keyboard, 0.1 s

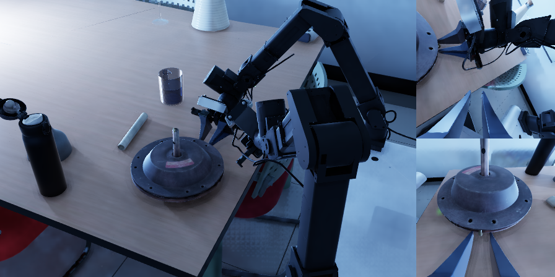R -7 702 928, -47 46 -75, -84 3 54, 26. L 122 631 862, -12 52 84, 70 -56 44, 19. Camera 734, 0 60 80, 100 0 0

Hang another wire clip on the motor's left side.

R> d3 w7 x1
